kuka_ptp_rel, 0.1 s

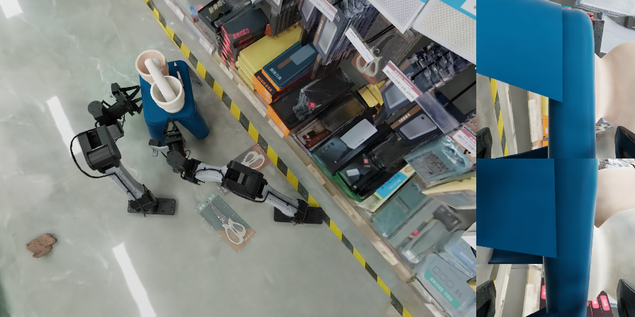R joints 73 138 92 47 57 -90, 310 219 173, 96 28 1, 0 -2 100, 86. L joints 29 116 54 62 76 -90, 445 369 169, 69 -73 0, 1 1 100, 86. Camera -107 -101 1271, 26 4 -97, 6 -100 -3

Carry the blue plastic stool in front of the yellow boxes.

R: PTP_REL {A1 -0.40, A2 0.58, A3 1.06, A4 -0.42, A5 -0.41, A6 -0.06}
R: GRIP(86.5)
L: PTP_REL {A1 -0.49, A2 0.18, A3 0.64, A4 -1.08, A5 0.08, A6 0.60}
L: GRIP(86.7)
